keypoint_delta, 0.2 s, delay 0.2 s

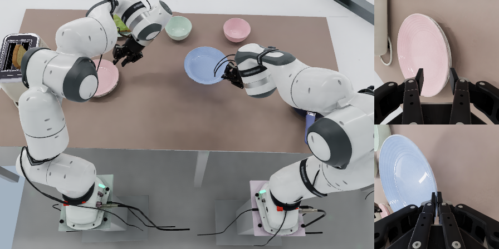R 176 1032 718, -54 73 42, 58 68 -44, 5. L -288 1038 792, -64 74 -18, 70 67 26, 42. Camera 1130, 1 90 43, 100 -1 0

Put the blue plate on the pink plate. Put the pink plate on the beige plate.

R433502514501507490497500495 L489438497511507497493492495
